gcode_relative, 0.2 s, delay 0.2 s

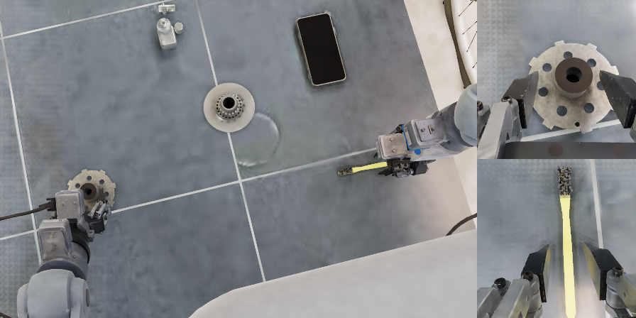R 280 -276 17, 1 35 -94, 100 -3 0, 32. L 354 273 22, 66 -11 -74, -17 -99 0, 57. Camera 111 40 1196, 20 -5 -98, -23 -97 0

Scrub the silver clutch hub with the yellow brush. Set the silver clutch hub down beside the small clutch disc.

T1 G91 G1 X0.1 Y0.2 Z-1.8 A0.0 B0.0 C0.0 S0.0
T2 G91 G1 X0.4 Y-0.4 Z-2.1 A0.1 B0.0 C0.0 S16.7
